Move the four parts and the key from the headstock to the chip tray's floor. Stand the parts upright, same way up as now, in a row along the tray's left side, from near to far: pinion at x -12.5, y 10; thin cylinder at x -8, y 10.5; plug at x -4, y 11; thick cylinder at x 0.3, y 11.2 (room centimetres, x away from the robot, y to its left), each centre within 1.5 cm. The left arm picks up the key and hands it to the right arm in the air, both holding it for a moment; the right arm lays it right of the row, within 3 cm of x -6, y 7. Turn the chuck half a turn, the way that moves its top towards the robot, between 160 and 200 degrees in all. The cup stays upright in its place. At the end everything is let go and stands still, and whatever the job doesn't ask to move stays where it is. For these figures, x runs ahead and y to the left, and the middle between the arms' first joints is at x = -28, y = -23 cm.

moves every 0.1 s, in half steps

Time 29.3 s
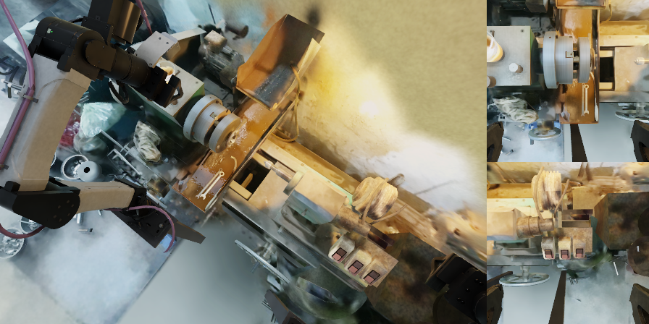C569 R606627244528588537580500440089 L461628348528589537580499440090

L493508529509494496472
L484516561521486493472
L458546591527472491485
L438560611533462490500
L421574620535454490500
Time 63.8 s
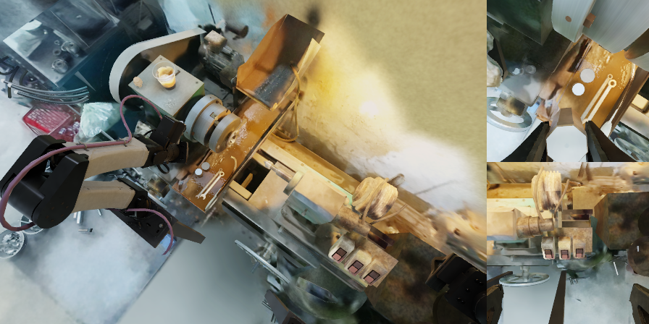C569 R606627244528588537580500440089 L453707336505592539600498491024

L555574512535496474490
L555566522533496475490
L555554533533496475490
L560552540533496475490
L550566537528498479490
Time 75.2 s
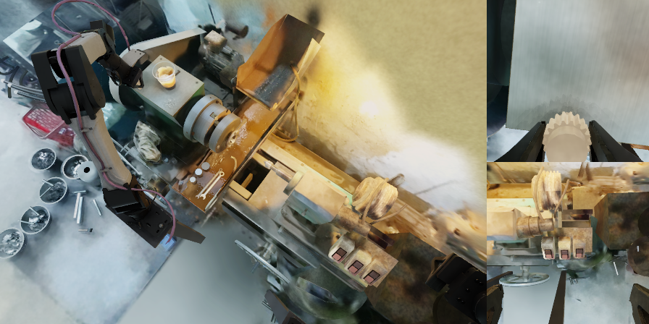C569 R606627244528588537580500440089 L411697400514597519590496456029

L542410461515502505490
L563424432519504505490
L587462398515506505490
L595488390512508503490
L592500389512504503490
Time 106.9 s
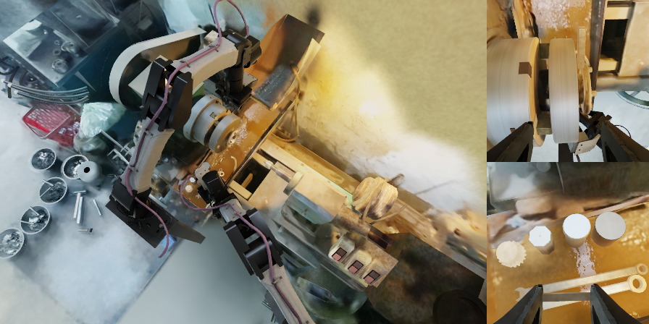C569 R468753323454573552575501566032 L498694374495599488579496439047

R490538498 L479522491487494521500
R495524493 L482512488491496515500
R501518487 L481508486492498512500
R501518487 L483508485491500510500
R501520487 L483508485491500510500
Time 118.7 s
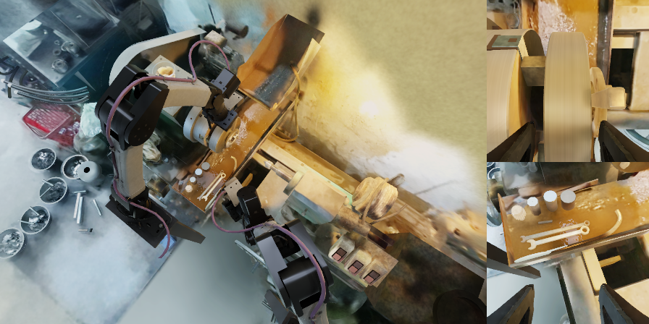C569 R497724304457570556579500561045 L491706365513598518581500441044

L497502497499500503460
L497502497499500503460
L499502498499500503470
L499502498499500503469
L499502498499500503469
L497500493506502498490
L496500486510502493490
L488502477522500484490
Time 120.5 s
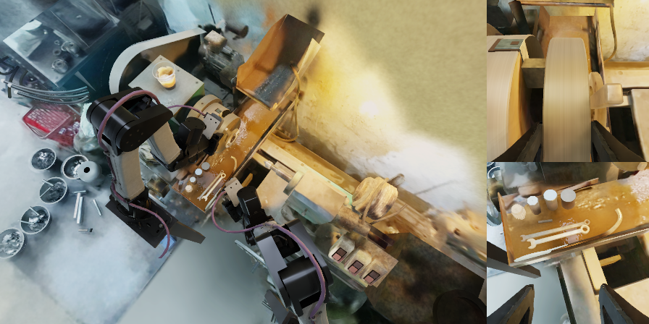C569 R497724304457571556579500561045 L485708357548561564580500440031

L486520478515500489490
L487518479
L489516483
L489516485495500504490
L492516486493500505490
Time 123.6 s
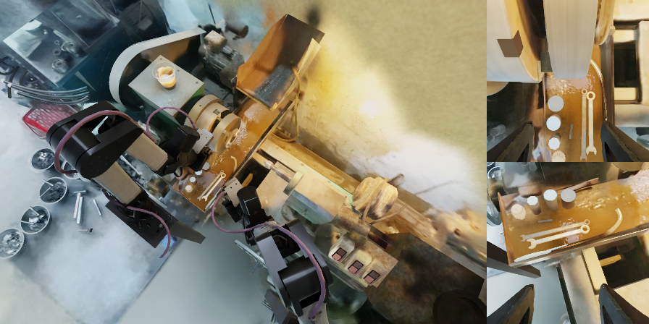C569 R497724304457571556579500561045 L471713339530586542581501441047

L533416538482502510500
L552408563479502511500
L560402577476500515500
L571406592472502516500
L572416593467502518500
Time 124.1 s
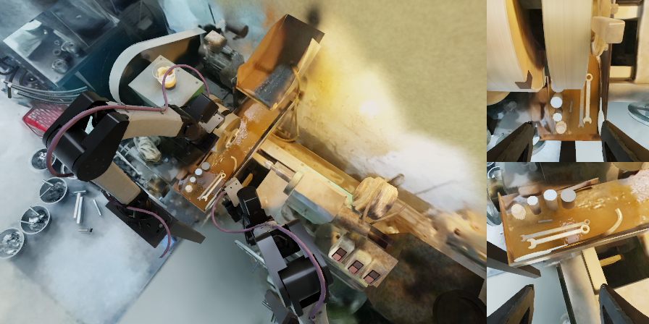C569 R497724304457571556579500561045 L477702347512597519580502441047

L569434592465500519500
L566442594467500518500
L561458589470500517500
L558470586470500517500
L557488584475500513500
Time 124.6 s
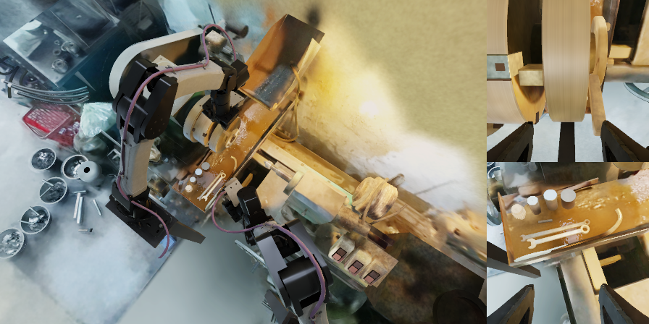C569 R497724304457571556579500561045 L488700361490599490580502440047

L561500587480500509500
L548518573491500499500
L537528558500500494500
L523520538506498489500
L522524536507498486500
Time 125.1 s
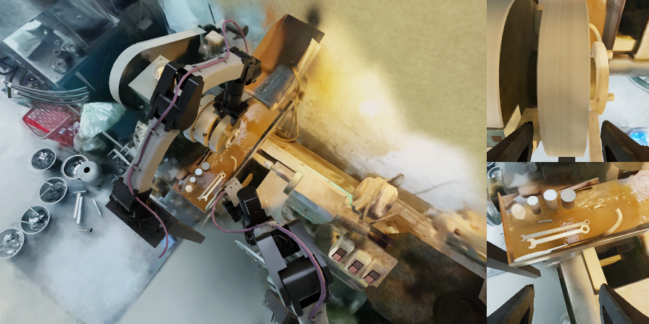C569 R497724304457571556579500561045 L493706367481596479580503440047

L522522536509498485500
L522522536509498485500
L522522536509498485500
L522522536509498485500
L522522536509498485500
L522522536509498485500
L522522536509498485500
L522522536509498485500
L522522536509498485500
L522522536509498485500
L522522536509498485500
L522522536509498485500
L522522536509498485500
L500500500500500500500
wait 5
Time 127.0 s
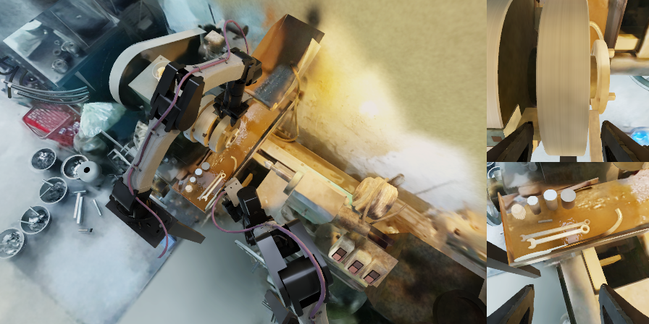C569 R497724304457571556579500561045 L492706366479595479579504439047

L502500504
L502502504
L502502506
L504502505
L505502507
L505502507
L505502507
L506502508
L506502508
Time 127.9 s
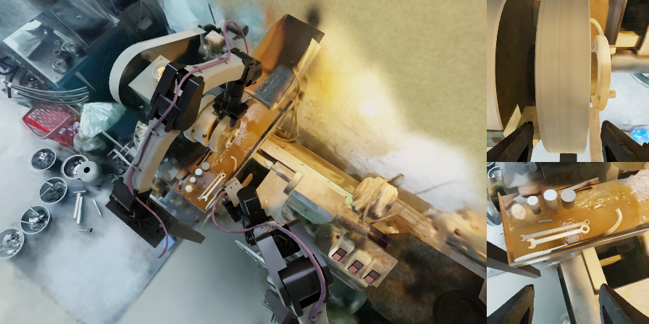C569 R497724304457571556579500561045 L492706365478595478579504439047

L506502508
L507502510502498495500
L507502510502498495500
L507502512502498495500
L507502512504498494500
L509502511504498494500
L510502513504498494500
L510502513504498494500
L518502527506496484500
L528500540508496477500
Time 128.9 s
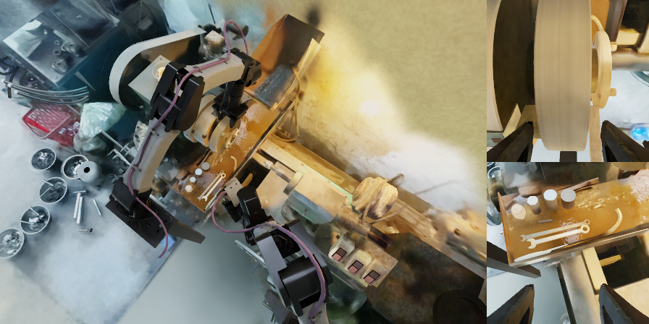C569 R497724304457571556579500561045 L492706365478595477580503439047

L531512548513496475500
L535524557520498476500
L533522553520500481500
L529520548519500483500
L528520547519500483500
L528520547519500483500
L528520547519500483500
L528520547519500483500
L528520547519500483500
L528520547519500483500
L528520547519500483500
L528520547519500483500
L528520547519500483500
L528520547519500483500
L528520547519500483500
L528520547519500483500
L528522547519500483500
L500500500500500500500
hold
L502502504
L502502504
L503492507505500496500
L504482509508502494500
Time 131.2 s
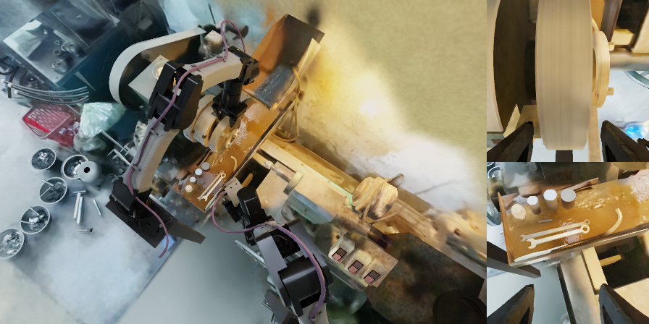C569 R497724304457571556579500561045 L491706365481595475581501441047

L510478518510502492500
L515476526513502490500
L524478536515502489500
L529478544516502487500
L535482552518502486500
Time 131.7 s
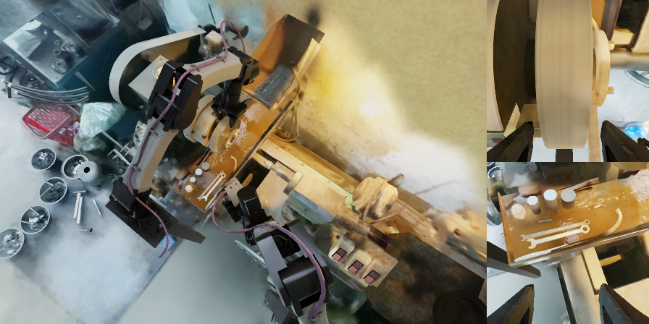C569 R497724304457571556579500561045 L492706365481595475581501441047

L541486561522502484500
L535484552520502485500
L528490545518502486500
L526492541518502486500
L523498540518502486500
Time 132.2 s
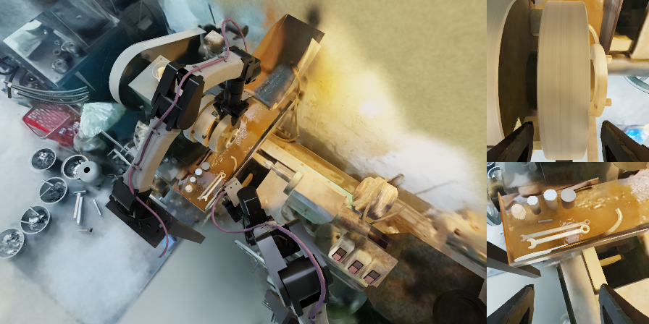C569 R497724304457571556579500561045 L493707367482595476581500441047

L523498540518502486500
L522500536518502486500
L523500538518502486500
L523502538518502486500
L526494541520502485500
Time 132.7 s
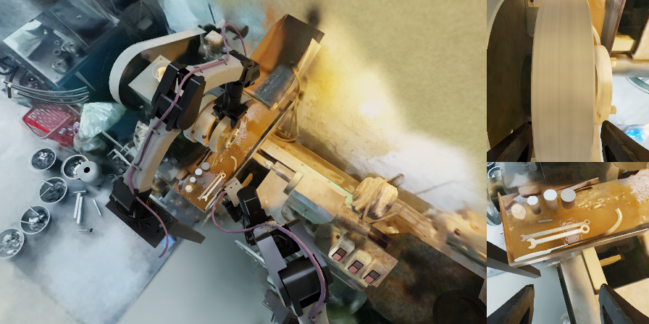C569 R497724304457571556579500561045 L492710366482595476581500441047

L526490541520502485500
L526486541518502486500
L526482541518502486500
L526480541518502486500
L526480541518502486500
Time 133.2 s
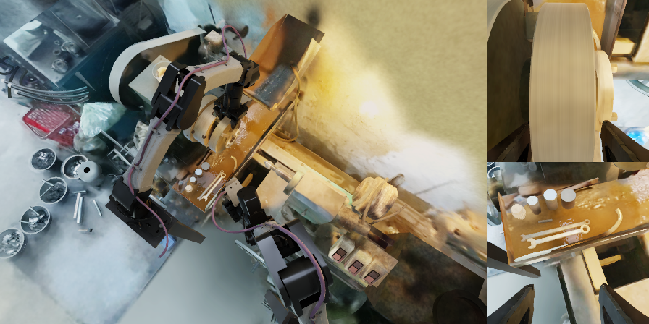C569 R497724304457571556579500561045 L493711367483596477581500441047

L523480538516502487500
L520478533515502489500
L515478526511502491500
L511480517508500494500
L507480510505500496500
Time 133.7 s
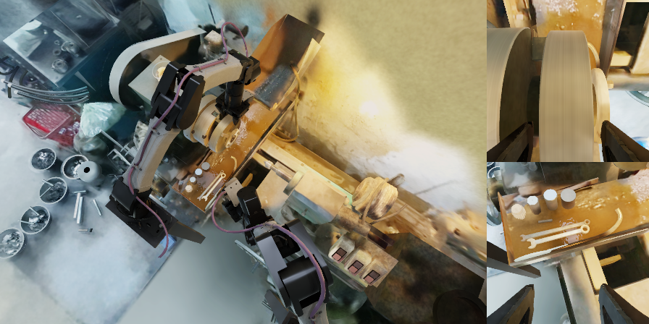C569 R497724304457571556579500561045 L495711370487597482580500440047

L504482505
L501488502
L499496498
L497502497
L497504497
L496504495
L498504494
L498504494
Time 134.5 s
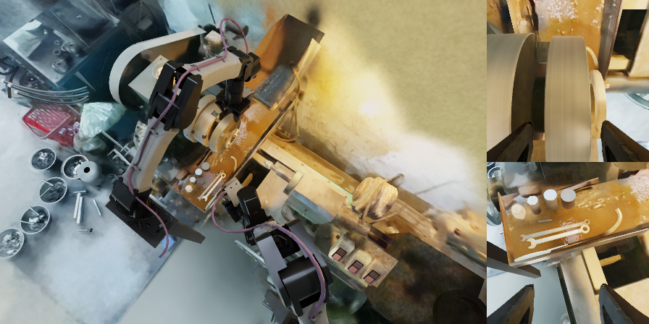C569 R497724304457571556579500561045 L496708372489598484580500441047

L498504494
L498504496
L499506498
L499506498
L499504498
L499504498500500500460
